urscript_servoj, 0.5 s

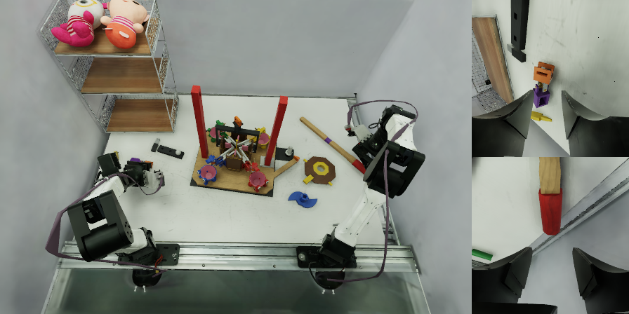R joints -28 126 107 -73 1 -68, 341 -528 74, -2 -2 -100, 64 -77 0, 60. L joints 25 78 31 -11 35 112, 310 379 46, 64 -33 -69, -74 -3 -67, 42. Camera -160 31 953, 51 -2 -86, 1 -100 3
servoj([-0.4920, 2.1918, 1.8633, -1.2676, 0.0201, -1.1842]) # right
rq_move(78) # right
servoj([0.4425, 1.3689, 0.5400, -0.1905, 0.6115, 1.9516]) # left
rq_move(131) # left

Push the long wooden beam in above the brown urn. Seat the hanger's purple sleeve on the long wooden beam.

servoj([0.4243, 1.4610, 0.8819, -0.5832, 0.4216, 1.1096]) # left
rq_move(96) # left
